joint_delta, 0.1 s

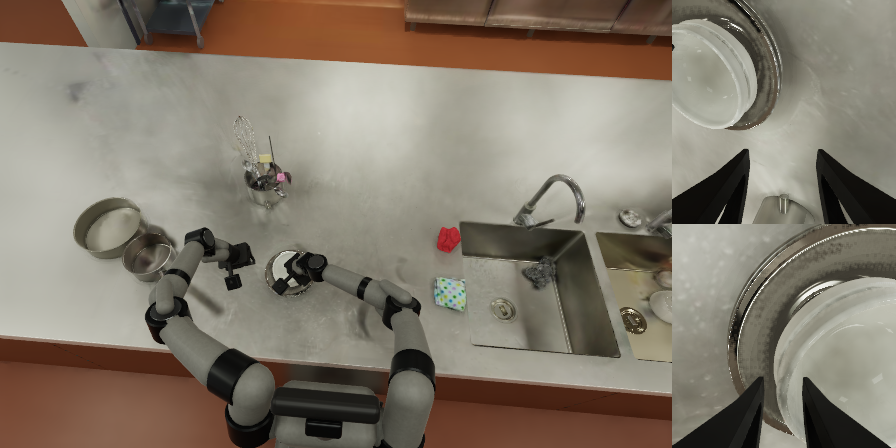R joints -54 -1 -73 -69 -31 12 -68, 466 131 90, 8 9 -99, 65 75 12, 24. L joints -64 54 -68 -64 -68 -57 -2, 474 305 166, 20 -32 -93, -15 93 -35, 42. Camera -93 -19 1336, 53 3 -84, 6 -100 1

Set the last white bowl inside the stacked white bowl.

R499501501498504500495502 L499494503506497494499501
